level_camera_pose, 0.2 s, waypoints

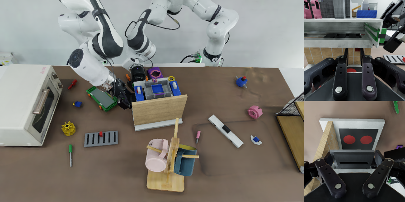R -87 749 537, 49 87 10, -20 1 98, 81. L -32 762 587, 19 2 -98, -98 0 -19, 27. Camera 884, 2 81 58, 100 -2 0
R478687384549587510480501598081 L492690397519502402402500481027

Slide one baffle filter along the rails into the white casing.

R478687384549587510480501598082 L500690394518500402402500482026
